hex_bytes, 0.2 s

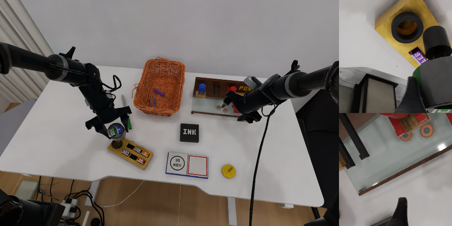R 242 575 393, -21 93 31, 77 35 -53, 72. L -182 558 295, 18 95 -25, 92 -7 39, 56. Camera 681, 0 83 56, 100 0 0

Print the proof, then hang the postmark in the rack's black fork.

66C71677F91B5E5ACF8547D393C7C780DA20B3090C
